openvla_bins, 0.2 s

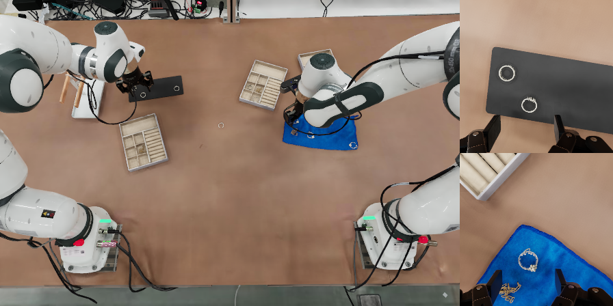R 279 -134 1121, 3 37 93, 90 -42 14, 68. L -377 -259 1165, 1 35 94, 94 -31 11, 68. Camera 1035, -1 -35 -93

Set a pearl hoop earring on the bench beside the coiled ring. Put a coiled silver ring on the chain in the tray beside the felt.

128 129 132 128 128 128 195 128 129 131 128 128 128 195
